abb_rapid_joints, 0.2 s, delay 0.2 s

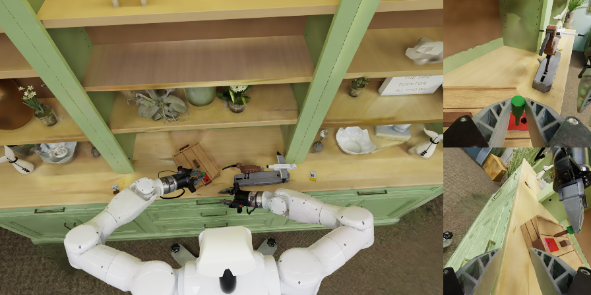R joints -23 -27 -17 -105 8 -18 3, 408 -3 64, 31 85 -41, 71 8 70, 38. L joints 9 -25 21 -94 -71 -6 -28, 500 86 124, 42 -81 -40, -89 -46 1, 15. Camera -85 4 1265, 54 -2 -84, -7 -100 -2
T_ROB_R: MoveAbsJ [-23.4,-27.5,-17.3,-105.5,8.4,-18.0,3.1], vmax, fine, tool0;
T_ROB_R: g_MoveTo 37.8;
T_ROB_L: MoveAbsJ [8.6,-25.2,20.6,-94.3,-71.2,-6.4,-27.6], vmax, fine, tool0;
T_ROB_L: g_MoveTo 15.0;

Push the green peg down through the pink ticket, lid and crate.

T_ROB_R: g_MoveTo 37.9;
T_ROB_L: MoveAbsJ [10.4,-26.0,20.7,-94.7,-71.8,-8.7,-25.5], vmax, fine, tool0;
T_ROB_L: g_MoveTo 0.0;
